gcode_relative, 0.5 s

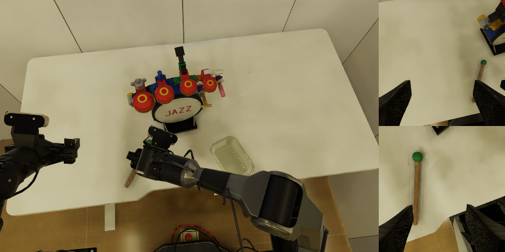R 241 70 103, 28 9 -95, -37 -91 -19, 69. L 260 277 263, 61 -8 -79, -14 -99 -1, 80. Camera -7 -15 868, 43 -3 -90, -7 -100 -1

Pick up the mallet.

T1 G91 G1 X-26.9 Y-94.6 Z66.0 A-0.3 B-9.2 C12.5 S69.5
T2 G91 G1 X0.0 Y0.0 Z0.0 A0.0 B0.0 C0.0 S80.4
